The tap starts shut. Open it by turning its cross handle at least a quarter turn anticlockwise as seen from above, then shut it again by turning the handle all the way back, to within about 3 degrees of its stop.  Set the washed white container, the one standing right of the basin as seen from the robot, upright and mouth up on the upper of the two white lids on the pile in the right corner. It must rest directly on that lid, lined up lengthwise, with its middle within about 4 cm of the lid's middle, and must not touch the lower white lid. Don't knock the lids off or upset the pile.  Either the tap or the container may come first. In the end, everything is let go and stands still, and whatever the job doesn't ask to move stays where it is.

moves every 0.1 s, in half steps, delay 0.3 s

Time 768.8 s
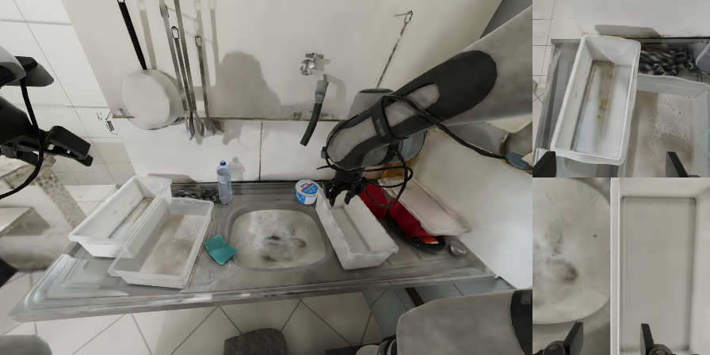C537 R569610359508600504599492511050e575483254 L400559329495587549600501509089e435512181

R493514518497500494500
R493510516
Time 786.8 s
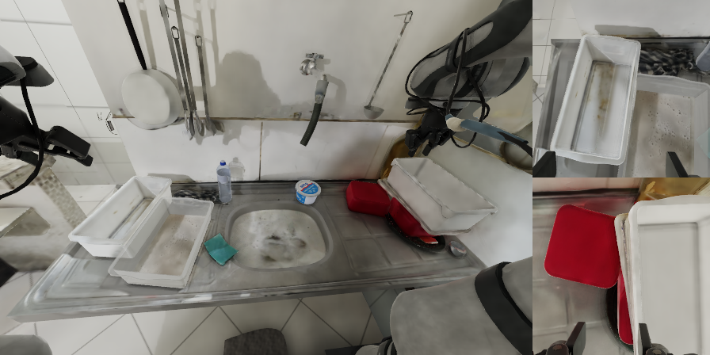C537 R639574390516598513599485496049e582484273 L400559329495587549600501509089e435512181

R395390493512520498500
R397388495514520497505
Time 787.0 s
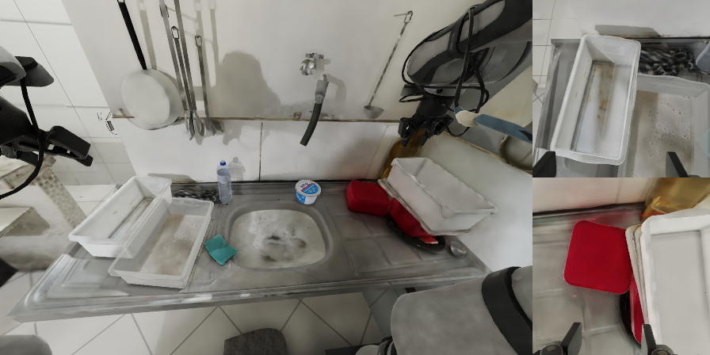C537 R630565391516597517598485491054e581483267 L400559329495587549600501509089e435512181

R398386497513520495500
R400384500513520495506
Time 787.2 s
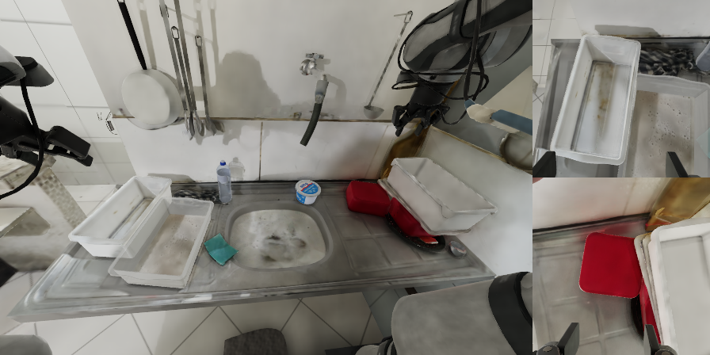C537 R622557392517596521598486485057e579483262 L400559329495587549600501509089e435512181

R401382504511522496500
R403384506511522496507
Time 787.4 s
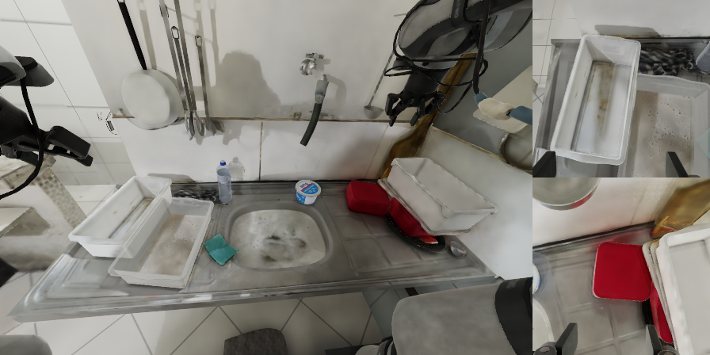C537 R613549393518595526597487480060e578483258 L400559329495587549600501509089e435512181

R404384510511522496500
R405388514511522494505
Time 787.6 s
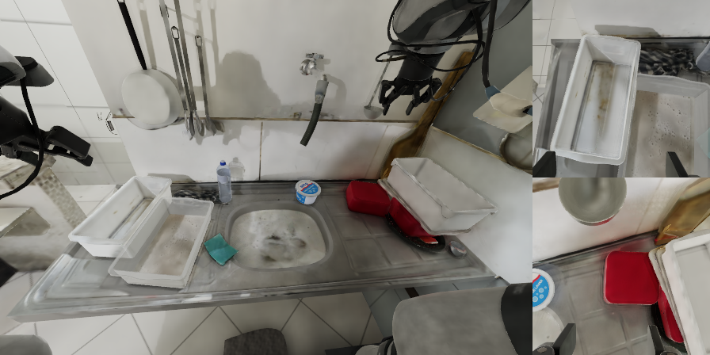C537 R605540394520593530596488474064e577483254 L400559329495587549600501509089e435512181

R404390518511522494500
R401398525511522494500
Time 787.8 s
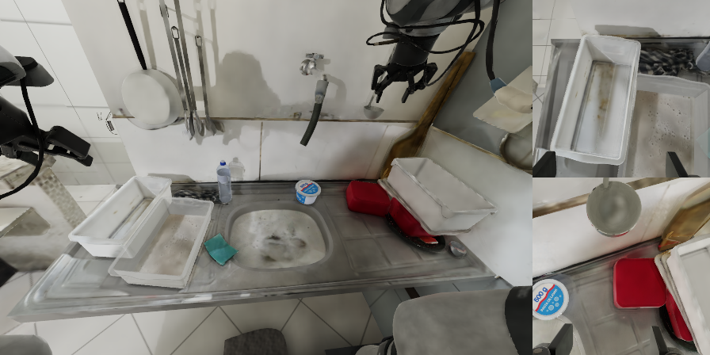C537 R596532394521592533594489469067e576483252 L400559329495587549600501509089e435512181

R398404533511522496500
R408424540509520496500
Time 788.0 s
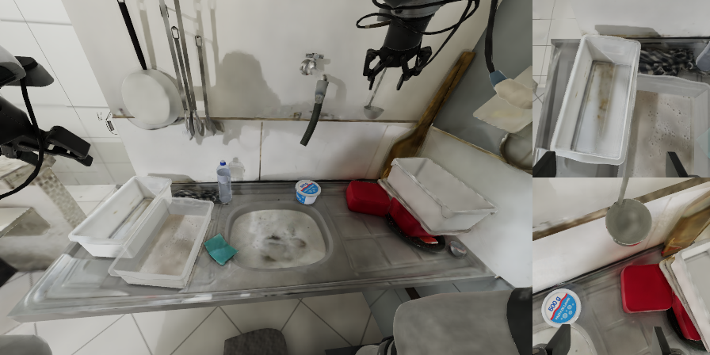C537 R588524395523590537593491464070e575483252 L400559329495587549600501509089e435512181

R417440546507518497500
R428452548506518497500
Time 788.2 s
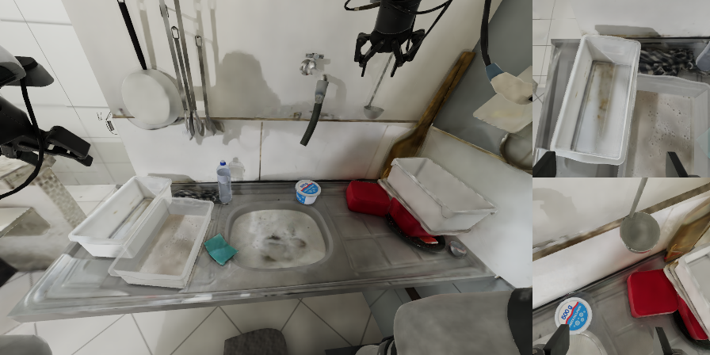C537 R580516396526588540591492459071e573483252 L400559329495587549600501509089e435512181

R430460552504516497505
R429464554504516497505
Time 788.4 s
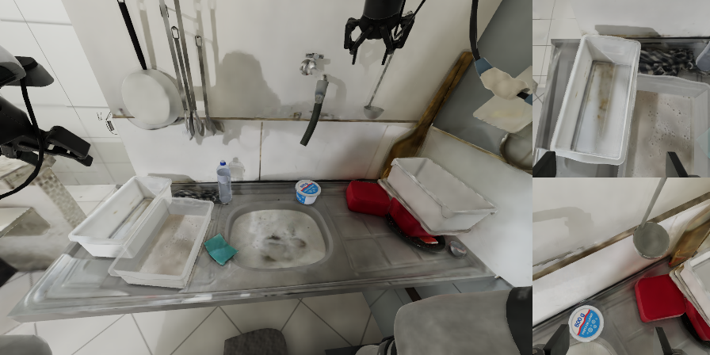C537 R572509398528586543589494455071e572483254 L400559329495587549600501509089e435512181

R427466556504516497500
R426470559504516497500
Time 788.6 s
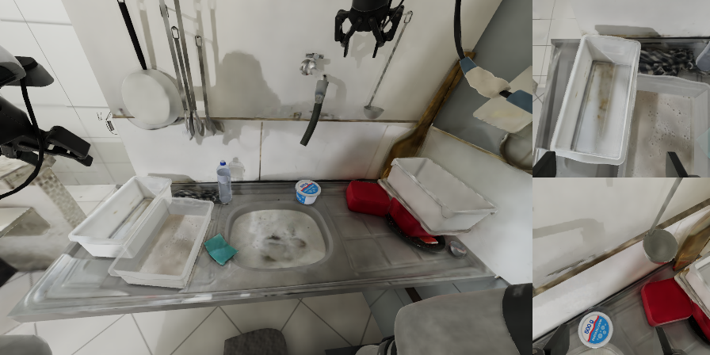C537 R566506401530584545587495451072e571483257 L400559329495587549600501509089e435512181

R424474563506516497500
R426480563504516497500
